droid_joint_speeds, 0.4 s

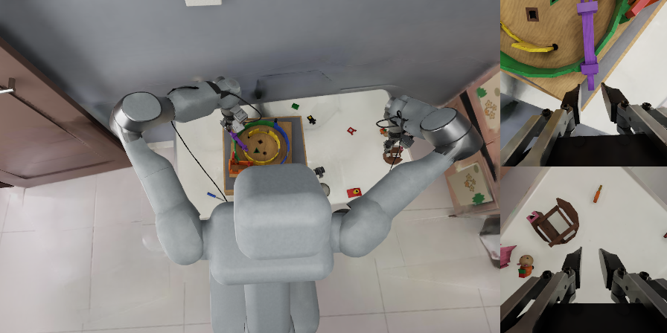R joints 55 41 -147 72 -115 31 42, 382 -603 131, -18 -18 -97, -71 70 0, 24. L joints -45 -68 101 -86 -18 -1 58, 501 110 188, 4 3 -100, -59 81 0, 25. Camera -43 50 1316, 31 -1 -95, -5 -100 0

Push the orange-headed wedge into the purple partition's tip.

[-0.26, -0.12, 0.08, -0.21, 0.19, 0.08, -0.05, 0.75, 0.01, 0.00, 0.00, 0.00, 0.00, 0.00, -0.01, 0.74]
